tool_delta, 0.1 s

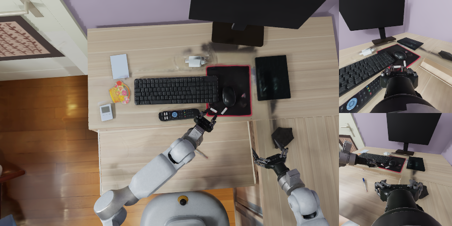R 397 1327 74, -27 61 75, 94 0 34, 102. L 199 1402 227, 51 56 65, 78 0 -62, 34. Camera 1509, 0 99 15, 100 0 0

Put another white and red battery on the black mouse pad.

L497499511500498500488
